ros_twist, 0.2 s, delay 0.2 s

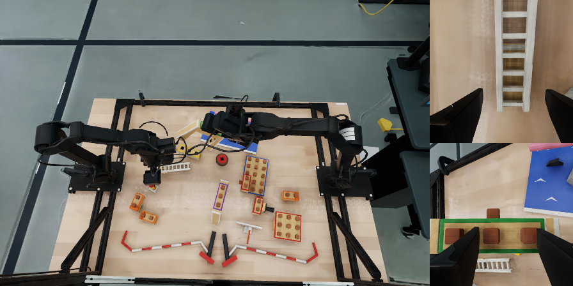R 136 16 202, 47 47 -74, -6 -83 -56, 45. L 41 264 45, 0 0 -100, -99 -12 0, 53. Camera -307 13 1034, 42 1 -91, 2 -100 0

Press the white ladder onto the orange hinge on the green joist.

right_twist: {linear: {x: 0.000, y: 0.000, z: 0.000}, angular: {x: 0.00, y: 0.00, z: 0.00}}
right_gripper: {position: 0.000}
left_twist: {linear: {x: 0.000, y: 0.000, z: -0.018}, angular: {x: 0.00, y: 0.00, z: 0.00}}
left_gripper: {position: 0.053}
